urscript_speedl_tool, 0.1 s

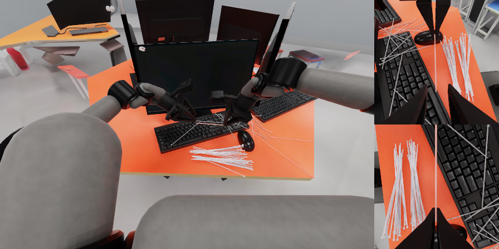R 145 380 373, -35 94 2, 9 1 100, 2. L 20 354 384, 82 56 -9, -11 -1 -99, 26. Base. Camera 509, 0 72 70, 100 1 0

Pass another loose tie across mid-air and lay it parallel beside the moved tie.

speedl(in_tool([0.000, 0.000, 0.000, 0.00, 0.00, 0.00]), a=5) # right
rq_move(255) # right
speedl(in_tool([-0.008, -0.007, 0.031, 0.03, -0.01, 0.01]), a=5) # left
rq_move(180) # left
set_base([0.000, 0.000, 0.00])
